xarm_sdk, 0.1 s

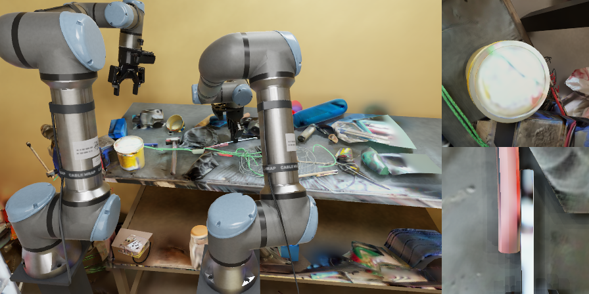R 679 -221 18, 0 0 -100, 90 44 0, 23. L 515 172 285, -27 15 -95, -83 46 31, 87. Camera -582 -280 790, 84 8 -54, 9 -100 0
right.set_servo_cartesian([678.5, -221.1, 17.6, 179.9, -0.1, 116.0])
right.set_gripper_position(225)
left.set_servo_cartesian([515.1, 171.6, 285.0, 162.0, -0.1, -118.9])
left.set_gripper_position(846)

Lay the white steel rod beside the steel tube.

right.set_servo_cartesian([677.4, -221.2, 14.4, 179.9, -0.1, 116.0])
right.set_gripper_position(0)
left.set_servo_cartesian([515.1, 171.6, 285.2, 162.0, -0.1, -119.0])
left.set_gripper_position(850)
